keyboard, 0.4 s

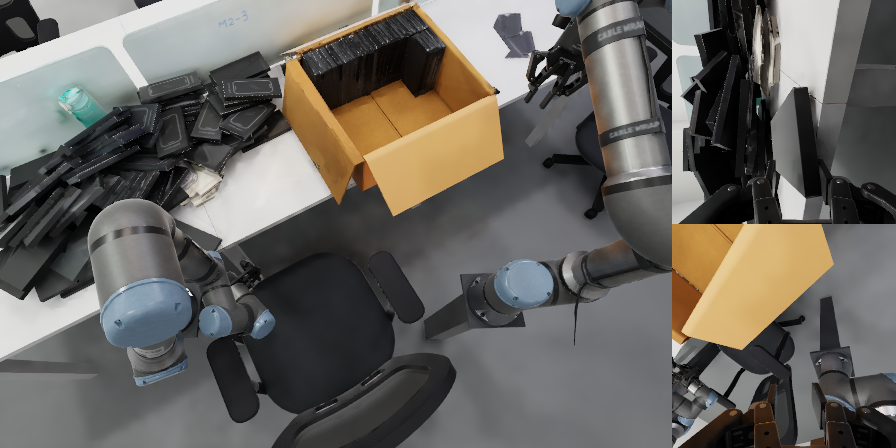R 446 673 581, -30 88 -36, 94 20 -29, 36. L -424 1087 338, -69 24 68, 17 97 -17, 42. Camera 1109, -1 92 38, 100 2 0

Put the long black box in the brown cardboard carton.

R> a12 r7 s1 k11 e10 j7 x1 L> r19 x15
